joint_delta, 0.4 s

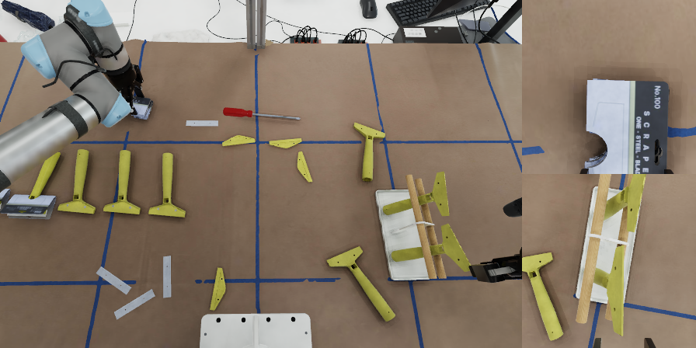R joints 26 -119 148 -78 106 62, 211 -429 225, 0 0 -100, 16 -99 0, 41. L joints -57 -139 -46 -109 -128 -121, 719 368 29, -6 3 -100, 98 -17 -6, 63. Camera 188 6 779, 36 -2 -93, -2 -100 2

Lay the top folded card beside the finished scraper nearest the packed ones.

R500500500500500500499 L490512454542496510487
